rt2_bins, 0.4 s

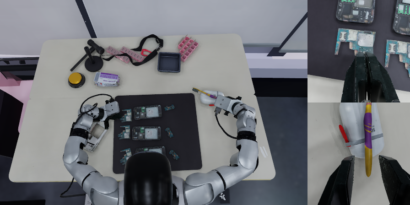R 362 -334 80, 58 18 -79, 78 -39 49, 30. L 333 138 43, 10 -66 -75, -99 -16 1, 0. Camera -1 -19 989, 38 0 -92, -5 -100 -2

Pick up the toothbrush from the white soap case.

0 137 122 114 127 128 128 159 128 128 128 128 128 128 255
